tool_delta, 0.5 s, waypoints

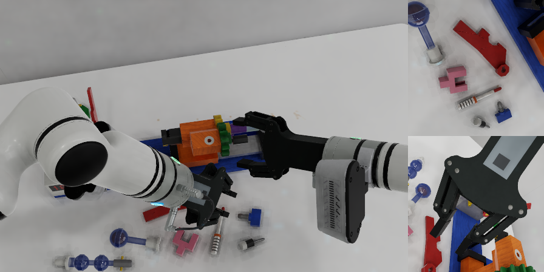R 63 622 306, -77 51 39, -11 -71 69, 61. L 29 643 220, 48 87 13, 37 -33 87, 24. Camera 785, 0 89 46, 100 0 0

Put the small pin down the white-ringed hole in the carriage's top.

R500500500500500500501 L485471536494496430501
